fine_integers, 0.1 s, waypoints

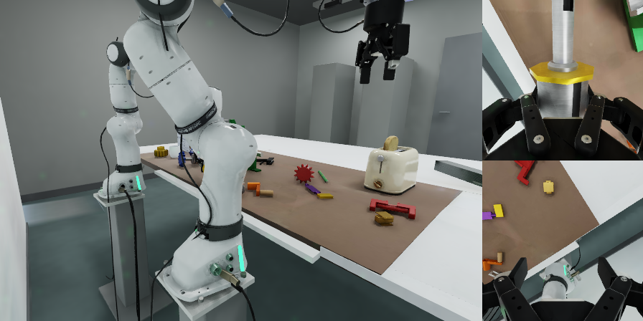R 270 -651 381, 0 0 -100, -58 -82 0, 88. L 198 -38 60, -6 0 -100, 92 -39 -6, 57. Camera -346 -914 327, 62 75 -22, 77 -64 0
27038,-65119,38095,-29935,9502,68,8757,19813,-3823,5970,-25874,-17107,806,5703

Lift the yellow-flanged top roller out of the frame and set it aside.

27013,-65115,38117,-29978,9363,70,8760,20488,-3729,5926,-26537,-16722,215,1750
